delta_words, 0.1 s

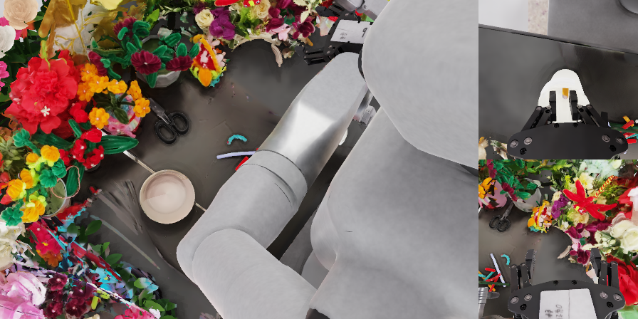R 121 1020 514, -73 56 39, 46 -3 89, 70. L 166 1200 407, 7 99 9, -46 12 -88, 16. Camera 1249, 0 96 28, 100 0 0

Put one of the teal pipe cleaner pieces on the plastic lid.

L left 3 up 25 tipaway 0 open 1
